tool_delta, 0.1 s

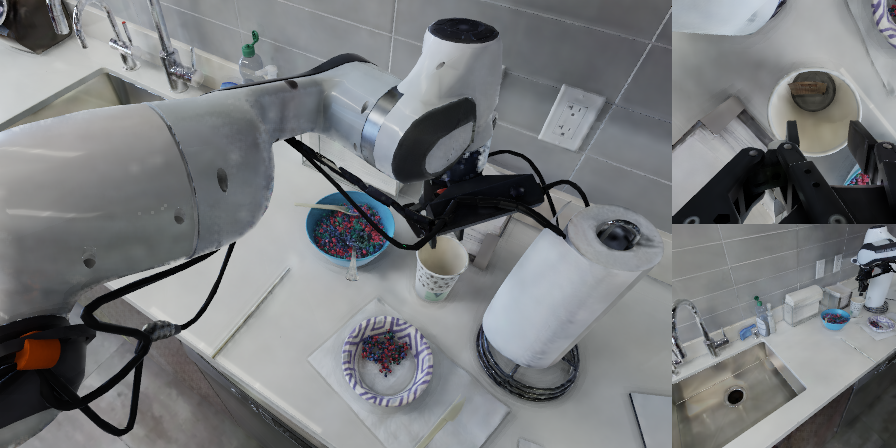R 175 553 416, 15 99 -1, -96 14 -25, 42. Camera 724, 0 78 62, 100 0 0

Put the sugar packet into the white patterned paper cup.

R508524488498499501501
